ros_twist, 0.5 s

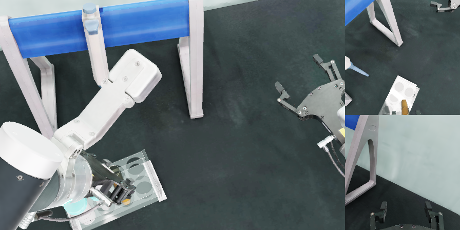R 586 -213 130, 94 33 -7, 33 -88 33, 70. L 460 114 178, 25 -29 -93, -75 -66 0, 37. Camera 275 66 775, 40 -8 -91, -19 -98 0

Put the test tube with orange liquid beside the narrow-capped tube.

right_twist: {linear: {x: 0.000, y: 0.000, z: 0.000}, angular: {x: 0.00, y: 0.00, z: 0.00}}
right_gripper: {position: 0.070}
left_twist: {linear: {x: -0.016, y: 0.019, z: 0.142}, angular: {x: 0.00, y: 0.00, z: 0.00}}
left_gripper: {position: 0.055}
